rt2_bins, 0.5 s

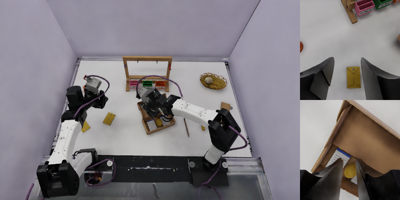R 269 7 109, 35 44 -82, 81 -58 4, 23. L 315 267 191, 81 -37 -45, -41 -91 2, 52. Camera -149 10 974, 50 0 -87, 1 -100 1

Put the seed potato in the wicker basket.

0 107 102 118 123 138 84 127 127 128 128 128 129 127 107
